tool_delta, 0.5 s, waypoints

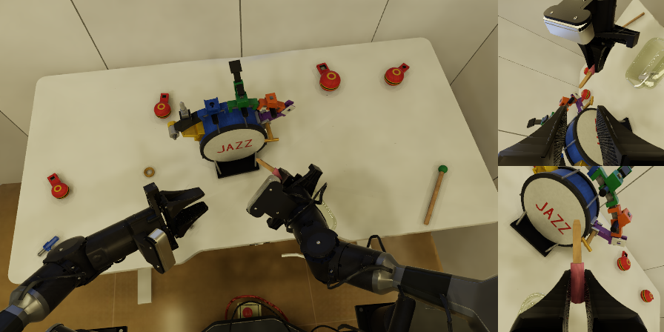R 62 674 295, -22 52 82, 55 -63 55, 12. L -94 622 225, 83 17 53, 11 88 -46, 29. Camera 868, 0 90 43, 100 1 0

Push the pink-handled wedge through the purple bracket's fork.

R544490476506527458488 L500492499502500500501
